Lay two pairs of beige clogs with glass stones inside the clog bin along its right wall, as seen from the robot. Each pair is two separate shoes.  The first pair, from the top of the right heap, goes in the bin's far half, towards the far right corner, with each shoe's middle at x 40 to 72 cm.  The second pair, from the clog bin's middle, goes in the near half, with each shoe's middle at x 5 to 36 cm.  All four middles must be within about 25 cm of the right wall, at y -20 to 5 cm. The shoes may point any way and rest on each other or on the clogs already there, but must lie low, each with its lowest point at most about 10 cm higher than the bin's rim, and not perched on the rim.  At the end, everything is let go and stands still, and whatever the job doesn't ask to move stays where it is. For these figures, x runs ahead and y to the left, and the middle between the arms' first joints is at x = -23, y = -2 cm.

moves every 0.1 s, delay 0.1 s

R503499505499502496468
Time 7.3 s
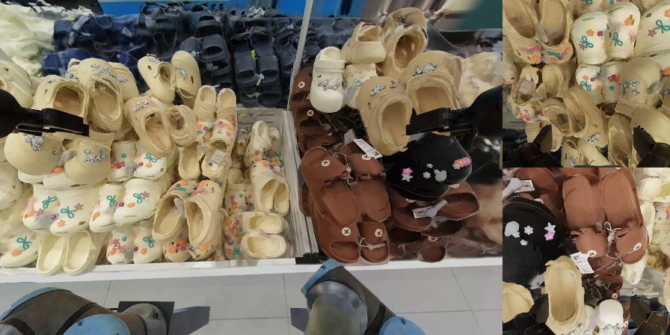C558 R594585323499587549400499499088 L410584322499587548400499499088

R506498511498503493468
R512496523495507485469
R517495530493510480486
R521494539491513474500
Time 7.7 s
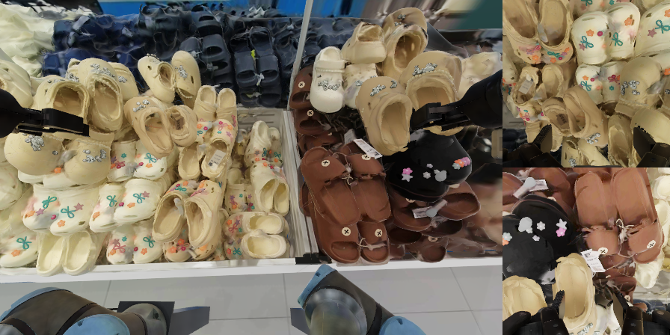C558 R598584330517588544402516507056 L410584322499587548400499499088

R523493542491514472500
R523492546490514470500
R523491545490514470500
R522492542491513473500
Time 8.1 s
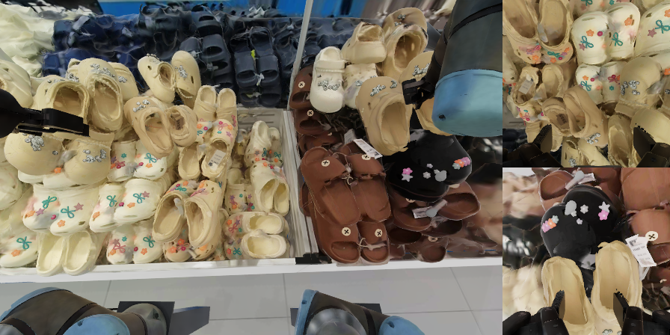C558 R607581346555579526417552519056 L410584322499587548400499499088

R520493538492512475500
R514495528494509482500
R509497520495506487500
R504499509498503494500
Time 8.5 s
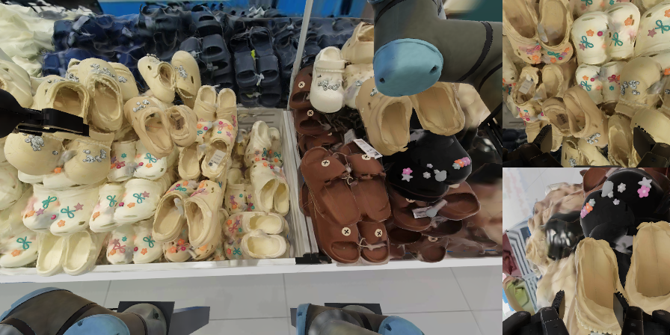C558 R613579356575565512434572523056 L410584322499587548400499499088

R502500504499501497500
hold
hold
hold
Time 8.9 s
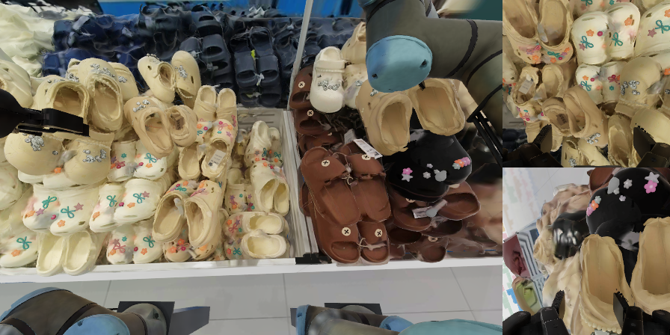C558 R613579358578562510438575523056 L410584322499587548400499499088

R505505501
R511510502
R523519503
R531525504
R536529505
